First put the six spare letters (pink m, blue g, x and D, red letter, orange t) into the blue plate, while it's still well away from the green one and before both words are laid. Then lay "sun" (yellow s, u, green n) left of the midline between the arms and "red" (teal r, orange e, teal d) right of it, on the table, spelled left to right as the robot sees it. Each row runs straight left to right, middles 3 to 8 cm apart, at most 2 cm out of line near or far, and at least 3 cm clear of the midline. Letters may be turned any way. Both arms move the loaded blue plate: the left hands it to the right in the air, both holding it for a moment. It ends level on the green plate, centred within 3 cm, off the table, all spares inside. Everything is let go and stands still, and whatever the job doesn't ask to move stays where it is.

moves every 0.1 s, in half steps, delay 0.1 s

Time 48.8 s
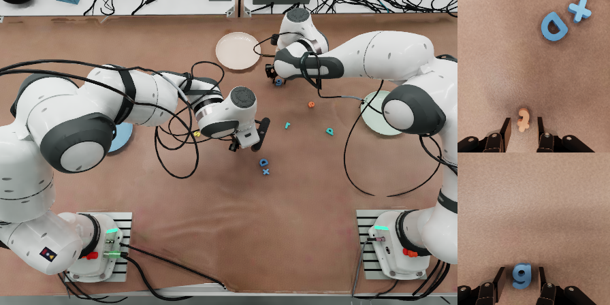C571 R551756418500600500599500489045e608633329 L505753347500600499463499407035e420614308

L504512502
L504506500
L504500502
L504496504
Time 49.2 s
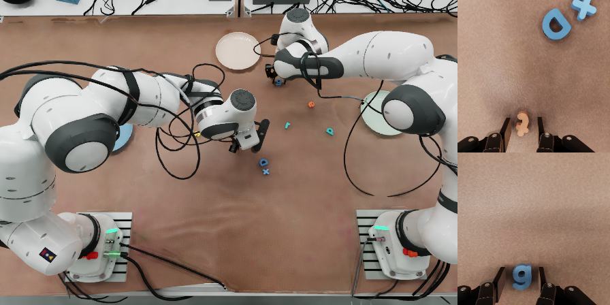C571 R551756418500600500599500489045e608633329 L505755346500600500463500407035e421614308

L504496504
L502496504
hold
hold
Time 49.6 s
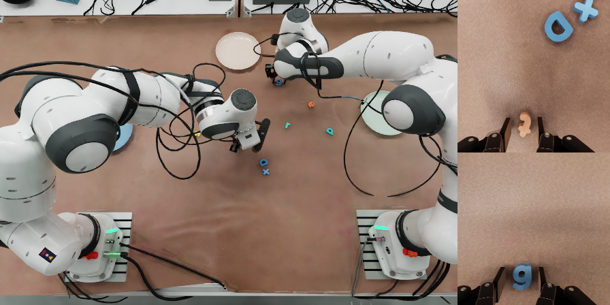C571 R551756418500600500599500489045e608633329 L506754347501600500463500407035e421614308

hold
hold
R500500500500500500460 L496500500500500502464
R500500500500500500460 L496500500500500502464
R500500500500500500460 L498500500500500502466
